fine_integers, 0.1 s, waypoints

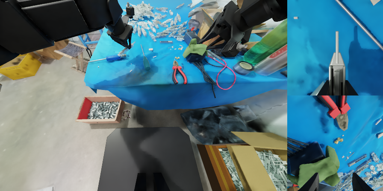R 530 -212 135, 45 26 -85, 28 87 42, 38. L 645 101 68, 32 -22 -92, -57 -82 0, 17. Base. Camera 219 25 306, 48 0 -88, -2 -100 -1
52990,-21153,13466,5211,26326,5006,3762,64479,10092,6801,28346,-8884,5691,1664,0,0,0

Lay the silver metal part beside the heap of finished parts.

52673,-19215,12867,3943,27210,3928,4341,68712,9936,7064,28481,-8500,5546,0,0,0,1
